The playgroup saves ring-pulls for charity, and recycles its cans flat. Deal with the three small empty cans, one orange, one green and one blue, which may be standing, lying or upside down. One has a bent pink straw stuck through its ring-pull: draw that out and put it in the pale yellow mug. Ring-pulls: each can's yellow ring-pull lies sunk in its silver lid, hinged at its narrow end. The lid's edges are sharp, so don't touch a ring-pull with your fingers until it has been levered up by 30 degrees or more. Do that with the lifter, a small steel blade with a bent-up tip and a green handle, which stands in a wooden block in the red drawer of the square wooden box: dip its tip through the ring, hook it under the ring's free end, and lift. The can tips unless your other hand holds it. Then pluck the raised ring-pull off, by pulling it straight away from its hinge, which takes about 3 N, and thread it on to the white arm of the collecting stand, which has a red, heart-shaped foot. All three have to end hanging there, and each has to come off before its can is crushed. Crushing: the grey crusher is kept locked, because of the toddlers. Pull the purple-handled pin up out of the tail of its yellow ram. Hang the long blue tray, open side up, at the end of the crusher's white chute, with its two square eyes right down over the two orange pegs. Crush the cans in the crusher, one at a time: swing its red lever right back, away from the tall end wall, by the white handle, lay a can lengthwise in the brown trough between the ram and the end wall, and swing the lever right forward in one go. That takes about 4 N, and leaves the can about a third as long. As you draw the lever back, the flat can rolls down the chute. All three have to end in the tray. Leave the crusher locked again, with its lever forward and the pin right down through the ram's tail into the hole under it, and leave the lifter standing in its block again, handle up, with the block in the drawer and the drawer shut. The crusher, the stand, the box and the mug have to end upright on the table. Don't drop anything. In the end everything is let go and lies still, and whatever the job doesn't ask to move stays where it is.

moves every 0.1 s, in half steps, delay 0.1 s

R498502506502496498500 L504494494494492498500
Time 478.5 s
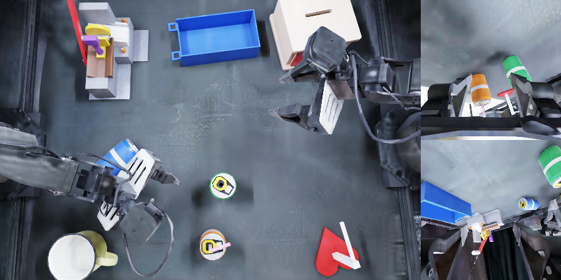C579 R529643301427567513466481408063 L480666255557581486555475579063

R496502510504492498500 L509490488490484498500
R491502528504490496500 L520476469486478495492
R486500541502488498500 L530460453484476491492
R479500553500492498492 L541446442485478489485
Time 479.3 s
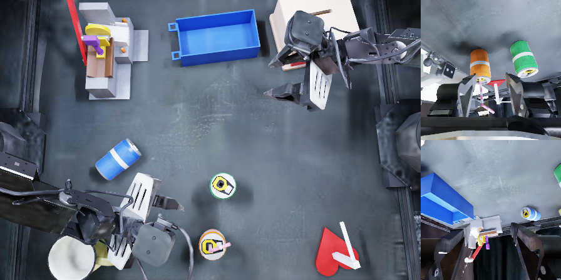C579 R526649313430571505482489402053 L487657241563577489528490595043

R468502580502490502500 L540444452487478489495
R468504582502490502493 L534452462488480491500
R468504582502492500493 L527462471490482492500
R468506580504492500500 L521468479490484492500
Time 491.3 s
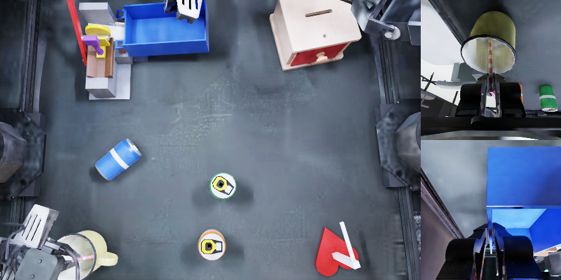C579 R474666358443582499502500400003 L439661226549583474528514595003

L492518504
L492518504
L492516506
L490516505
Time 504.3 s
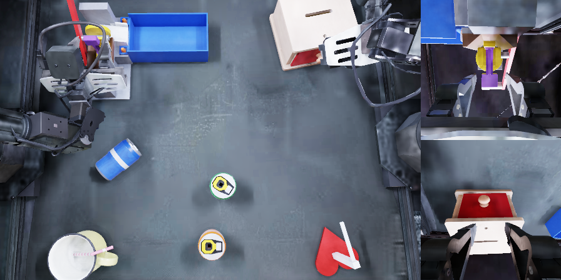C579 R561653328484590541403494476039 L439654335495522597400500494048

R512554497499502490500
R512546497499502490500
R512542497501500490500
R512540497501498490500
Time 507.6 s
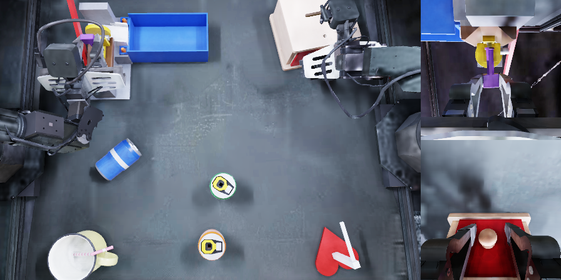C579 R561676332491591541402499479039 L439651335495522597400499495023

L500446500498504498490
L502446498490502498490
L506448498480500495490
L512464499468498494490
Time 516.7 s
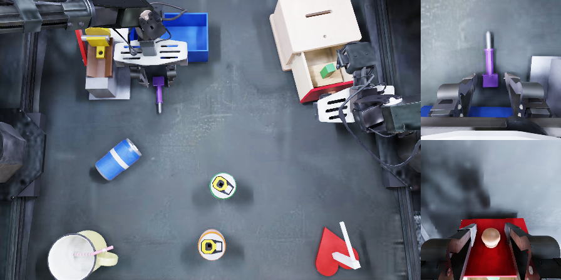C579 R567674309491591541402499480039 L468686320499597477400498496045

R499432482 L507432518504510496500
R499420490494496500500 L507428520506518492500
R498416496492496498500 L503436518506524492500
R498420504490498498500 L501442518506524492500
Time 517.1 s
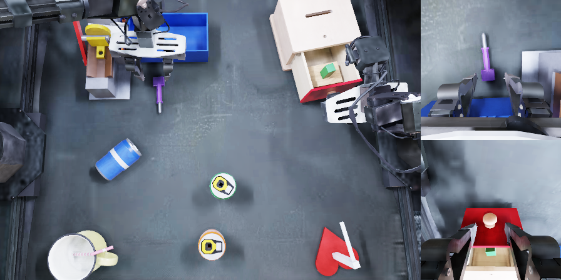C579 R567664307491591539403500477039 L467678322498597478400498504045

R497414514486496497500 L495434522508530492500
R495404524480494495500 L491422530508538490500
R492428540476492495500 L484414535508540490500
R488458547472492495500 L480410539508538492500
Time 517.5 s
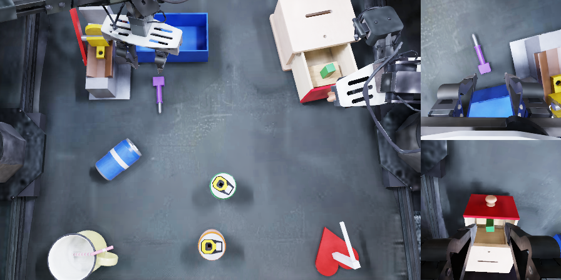C579 R567649309493595530404502471039 L465669325496598480403501525045

R488482539480496497500 L484430531508526494500
R486510539480494497500 L484430533508526492500
R484532541476488497500 L480424537508530492500
R486534543478492497500 L482428535508526492500
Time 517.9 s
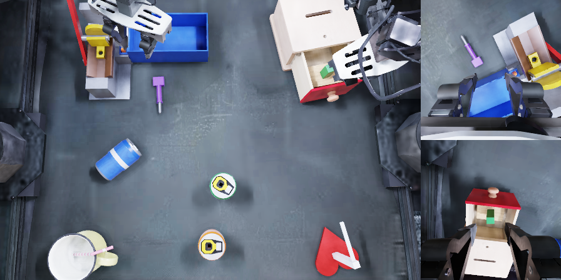C579 R565649317497599514407502464039 L460658331494598483412503547045

R490530538480496499500 L478426539508526492500
R487528527480492499500 L474424541508530492500
R491524524482494499500 L476428539508526492500
R491510518490498501500 L474428541508526492500
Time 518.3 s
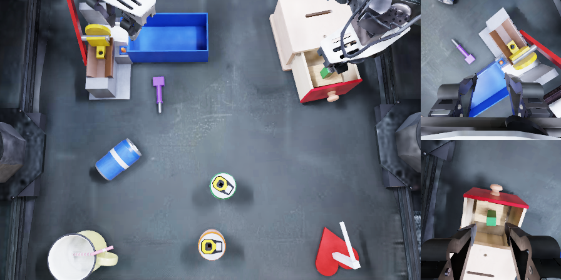C579 R564655322500600502409501460039 L455649336494599486420504560045

R494500510 L472426543508532492500
R494496506 L476434537508526492500
R494494506 L470434541508528492500
R496494506 L468430544508534492500
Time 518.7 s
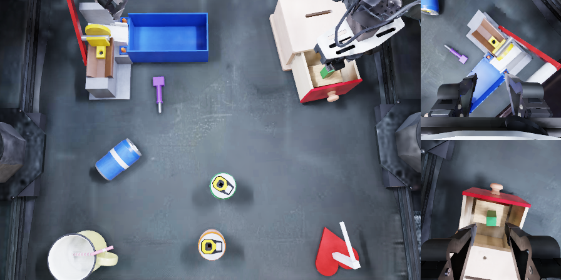C579 R564656323500600499409500459039 L450640343494599489435505575045

R496494506 L476442535508524494500
R496494504 L474448537508526492500
R498498504 L472446539508536492500
L466450544510540493500
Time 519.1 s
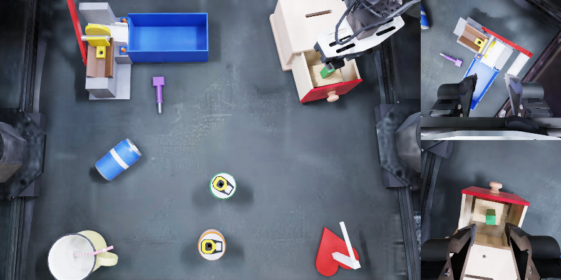C579 R563656323499600499409499459039 L444633350494599491452505588045

L468458542510540491500
L474476537510542491500
L478488531510542491500
L485508523510540493500
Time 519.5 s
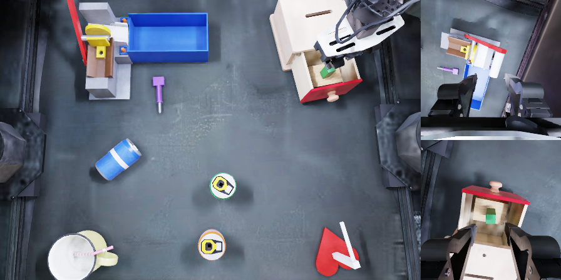C579 R563656323499600499409499459039 L439630356496600495474504597045

L489524515508538494500
L496524508506526494500
L500518504506516494500
L500520500504508496500
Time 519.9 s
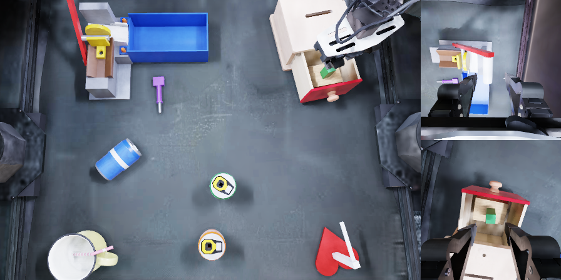C579 R563656323499600499409499459039 L437636359498600498495502600045

L502522500
L502520500
L502512500
L502510498
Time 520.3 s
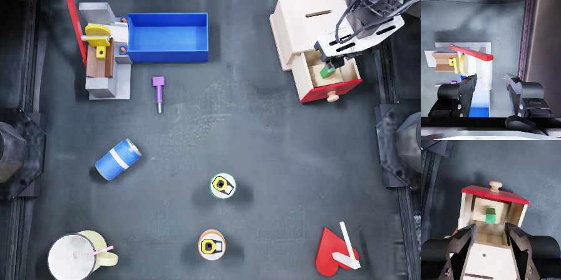C579 R563656323499600499409499459039 L437641359499600499497501600045

L502510500
L502510500
L502512500
L502512500
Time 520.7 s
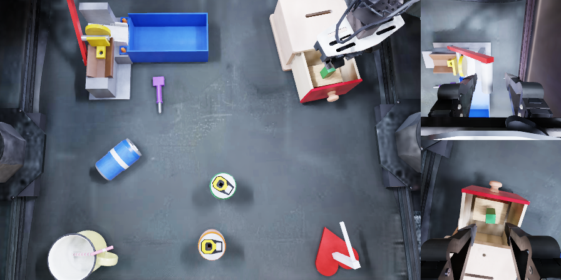C579 R563655323499600499409499459039 L437643359499600499497501600045

L502514500
L504510500
L502504500
hold
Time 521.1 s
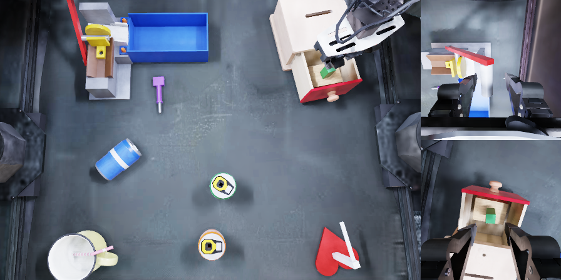C579 R563655323499600499409499459039 L437645359499600500497500600045

hold
hold
R500514500 L502500500502500498460
R500532500 L502500500502500498460
R502552498 L502498500500500500469
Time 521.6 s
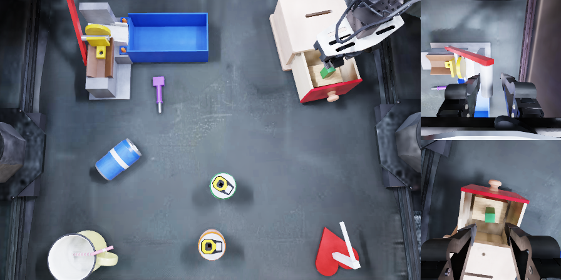C579 R562656324497600500409498459039 L437646358499600498498502600015

R506566496 L502494508504498500486
R506566494 L502494508504498498486
R506564494 L502494508504498498486
R506544494 L502494508
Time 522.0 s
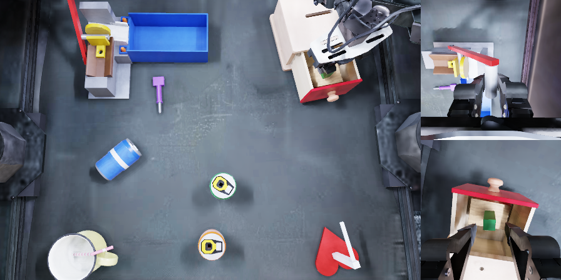C579 R562666324497600501409498459039 L437646358499600498498502600015

R506526492 L502494508
R508516492 L502494508
R508512492 L502494508
R508512492 L502484492
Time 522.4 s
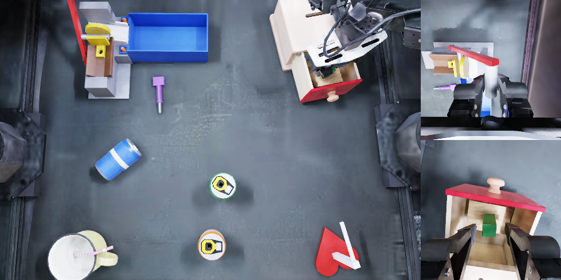C579 R562668324497600501409498459039 L437646358499600498498502600015

R508512492 L503472476
R506508494 L506458452
R502504496 L505450434
L505460446
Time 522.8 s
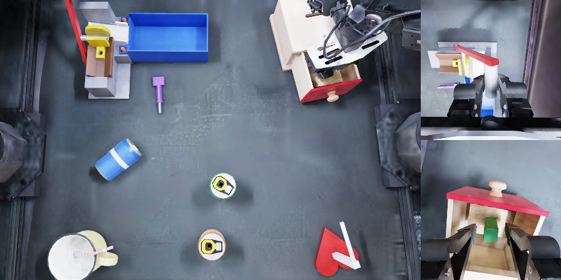C579 R563669324498600500409498459039 L437642352499600499498501600015

L507466440
L508466430
L505472440
L505478436
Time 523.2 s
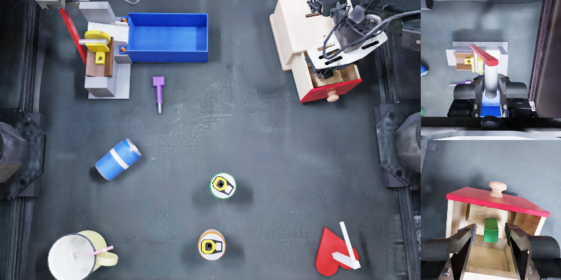C579 R563669324499600499409498459039 L437638343499600500498500600015

L508480426
L507484436
L507490432
L508496422
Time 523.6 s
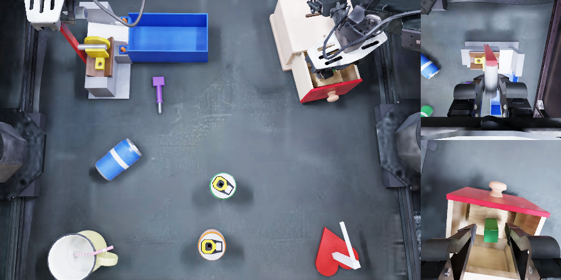C579 R563669324499600499409499459039 L437636332499600500497500600015

L507498434
L509506434
L510512424
L509510436
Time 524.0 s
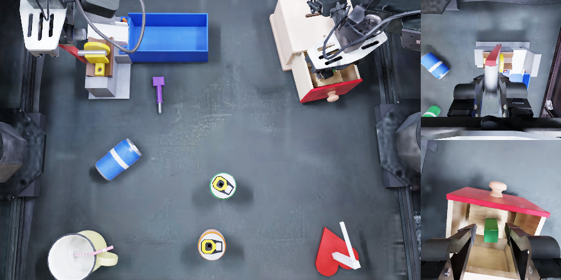C579 R563669324499600499409499459039 L438637323499600501497499600015

L509516440
L509520444
L509522444
L508520454
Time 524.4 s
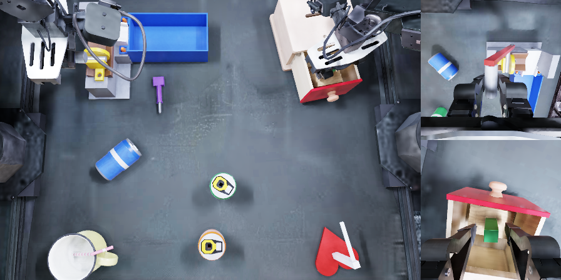C579 R563669324499600499409499459039 L438640314499600501497499600015

L508518462
L508516466
L507516470
L507514474
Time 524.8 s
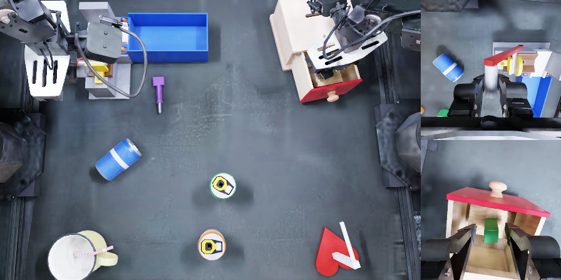C579 R563669324499600499409499459039 L438642309499600501497499600015

L507514474
L507516474
L507514474
L507512480
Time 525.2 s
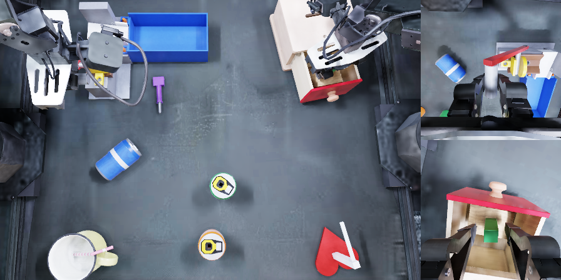C579 R563669324499600499409499459039 L438644306499600501497499600015

L507508484
L507506486
L507504488
L507504488
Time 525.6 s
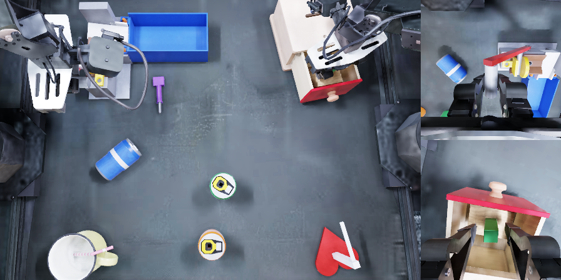C579 R563669323499600499409499459039 L438645305499600501497499600015

L506504490
L506504490
L504504492
L502504492
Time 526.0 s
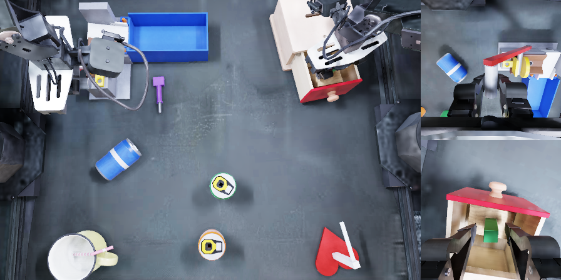C579 R563669323499600499409499459039 L438645305500600501496499600015

L502502494
L502502496
hold
hold
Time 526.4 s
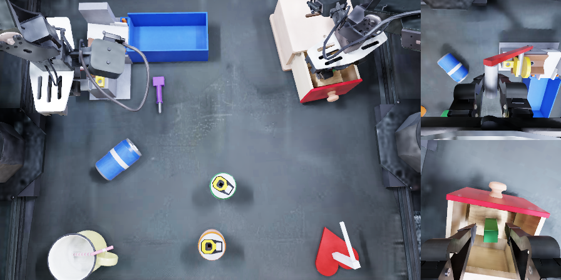C579 R563669323499600499409499459039 L439645304500600501496499600015

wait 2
L500498500500502500530
L502498500500502500530
L498498502500500500523
L495498512502498500505
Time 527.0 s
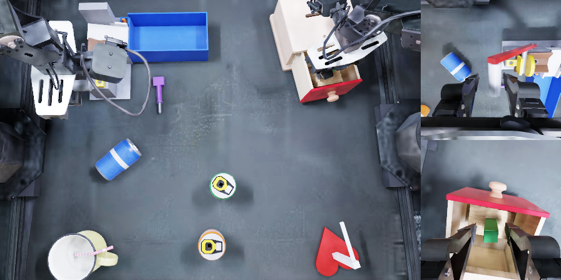C579 R563669323499600499409499459039 L439645302500600500498500600041

L493500512
L496498510
L498498508
L498482504
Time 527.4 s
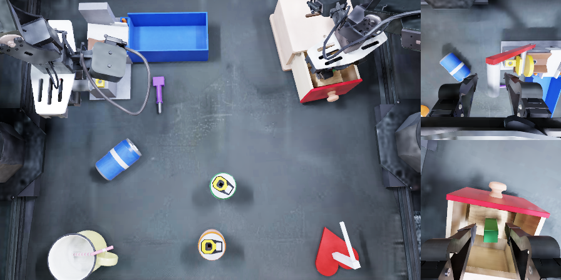C579 R563669323499600499409499459039 L439645303500600500497500600043

L498464502
L506444504502496498500
L510434506502492496500
L530446509506480490500
